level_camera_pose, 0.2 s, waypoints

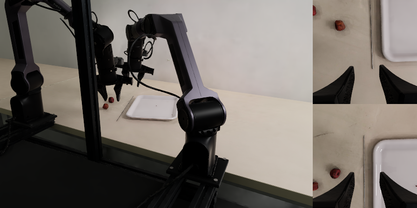R -97 285 1040, -11 93 34, 98 16 -12, 39. L -158 289 859, 4 94 33, 99 0 -12, 40. Camera 380, 0 35 94, 100 0 0
R476571510489593534598516488039 L461572465504594533599500488040

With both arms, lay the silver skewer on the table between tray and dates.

R479567509490592538598515488040 L456567465504593538599501488040
